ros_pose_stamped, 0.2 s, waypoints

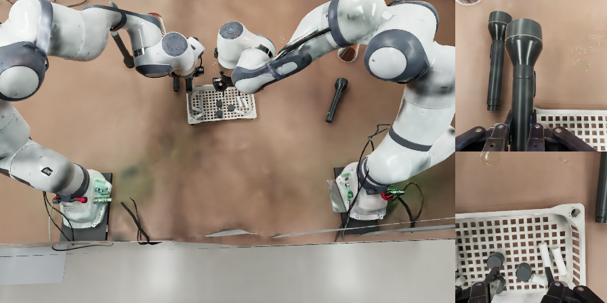R 355 -39 85, -1 0 -100, 0 -100 0, 56. L 418 131 113, 31 2 -95, 6 -100 0, 21. Camera -232 -19 1112, 31 0 -95, -3 -100 -1
right_pose: {position: {x: 0.3553, y: -0.0392, z: 0.0855}, orientation: {x: 1.000, y: 0.001, z: -0.007, w: 0.002}}
right_gripper: {position: 0.0564}
left_pose: {position: {x: 0.4179, y: 0.1306, z: 0.1125}, orientation: {x: -0.987, y: -0.030, z: -0.159, w: 0.006}}
left_gripper: {position: 0.0214}

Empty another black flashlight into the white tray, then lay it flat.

right_pose: {position: {x: 0.3385, y: -0.1007, z: 0.1006}, orientation: {x: 1.000, y: -0.017, z: -0.020, w: 0.000}}
right_gripper: {position: 0.0560}
left_pose: {position: {x: 0.4251, y: 0.0844, z: 0.0904}, orientation: {x: -0.977, y: -0.034, z: -0.212, w: 0.009}}
left_gripper: {position: 0.0004}
